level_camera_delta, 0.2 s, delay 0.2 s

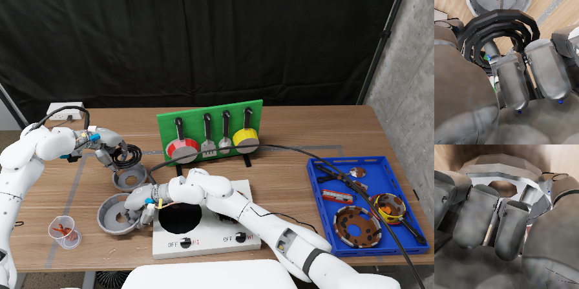R -263 952 493, -16 97 -20, 76 -1 -65, 4, tips -56 -156 227, -53 -167 227, -30 -144 134, -9 -147 130, 10 -154 122. L -315 838 647, 1 99 -12, 16 12 98, 27, tips -60 150 223, -60 188 225, -30 153 127, -9 155 123, 10 161 115. Camera 1013, 0 75 66, 100 0 0

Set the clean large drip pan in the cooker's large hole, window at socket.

R578463502501500502496i500500500m500500500 L500500500500500500473t500500500i500500500r500500500
